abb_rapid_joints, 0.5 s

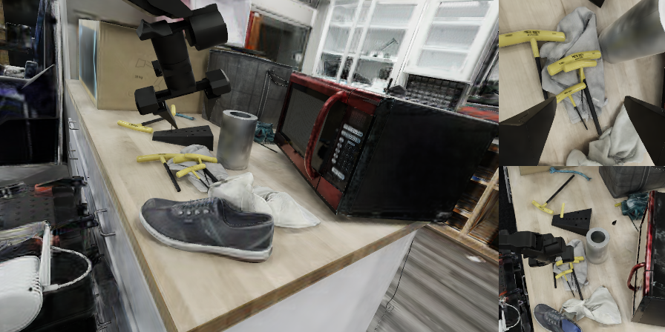R joints -11 122 114 -58 -17 -83, 507 -46 155, 45 21 -87, 88 -28 38, 69. Camera 247 -587 306, 60 71 -37, 80 -57 19
MoveAbsJ [-10.7,122.0,114.3,-57.8,-16.8,-83.3], vmax, fine, tool0;
g_MoveTo 69.2;

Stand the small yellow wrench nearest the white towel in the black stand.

MoveAbsJ [-7.9,134.2,126.4,-66.6,-6.1,-97.5], vmax, fine, tool0;
g_MoveTo 86.0;
